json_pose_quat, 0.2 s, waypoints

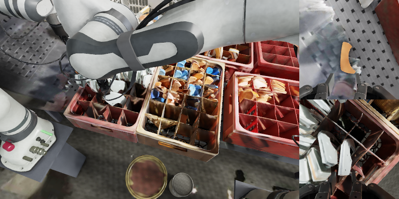R 200 189 209, -1 0 -100, -76 -65 0, 32. L 420 499 124, 0 0 -100, -43 -90 0, 44. Camera -98 -78 718, 51 16 -85, 30 -95 0
{"right": {"position": [0.200, 0.189, 0.209], "rotation": [0.001, 0.907, -0.421, -0.003], "gripper": 0.032}, "left": {"position": [0.420, 0.499, 0.124], "rotation": [0.001, -0.975, 0.220, 0.000], "gripper": 0.044}}

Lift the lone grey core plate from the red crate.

{"right": {"position": [0.201, 0.189, 0.202], "rotation": [0.000, 0.906, -0.422, -0.001]}}
